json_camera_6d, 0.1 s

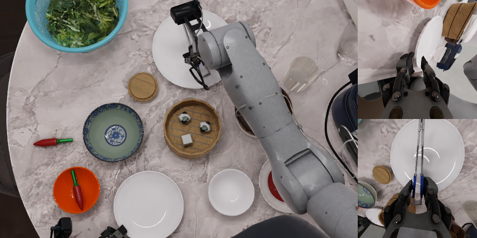R 44 -165 1132, -22 -7 97, 91 -37 18, 26. L -143 277 1082, 52 -43 74, 42 -62 -66, 16. Camera 1153, 0 -22 -98
{"right": {"position": [0.044, -0.165, 1.132], "rotation": [-0.343, -0.928, -0.145, 0.913, -0.366, 0.180], "gripper": 0.026}, "left": {"position": [-0.143, 0.277, 1.082], "rotation": [-0.738, -0.658, 0.146, 0.424, -0.621, -0.659], "gripper": 0.016}}

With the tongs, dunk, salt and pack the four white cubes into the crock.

{"right": {"position": [0.033, -0.145, 1.073], "rotation": [-0.241, -0.952, -0.187, 0.890, -0.293, 0.348], "gripper": 0.015}, "left": {"position": [-0.137, 0.246, 1.047], "rotation": [-0.716, -0.672, 0.188, 0.316, -0.553, -0.771], "gripper": 0.044}}
